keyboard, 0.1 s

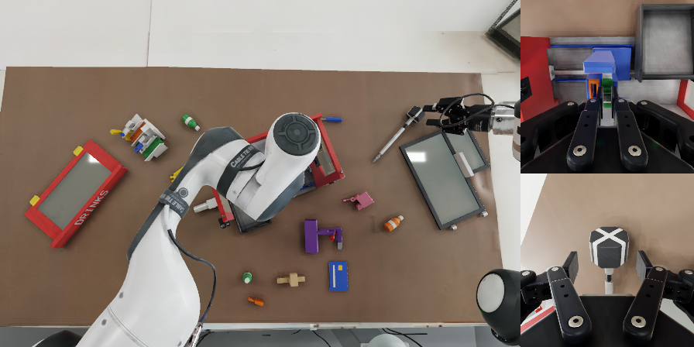R 537 845 307, -66 69 30, 55 71 -43, 63. L 65 746 108, 1 100 -3, -94 0 -34, 12. Camera 890, 2 99 14, 100 -2 0

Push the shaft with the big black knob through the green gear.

R> a1 f2 w1 x1 L> x12
